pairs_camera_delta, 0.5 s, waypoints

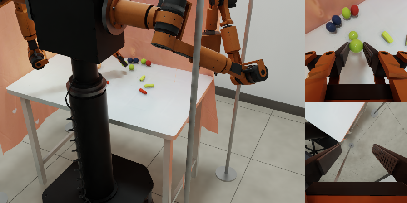R 226 -109 1595, -1 84 54, 98 -11 19, 72. L -163 -217 2132, 47 55 69, 51 47 -72, 33. Camera 1056, 0 -84 -55

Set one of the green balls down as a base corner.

R: position x=+0 y=+0 z=+0 rotation rx=+0.0 ry=+0.0 rz=+0.0 | L: position x=-7 y=+115 z=-127 rotation rx=-1.1 ry=+19.2 rz=+21.9 grip=-5
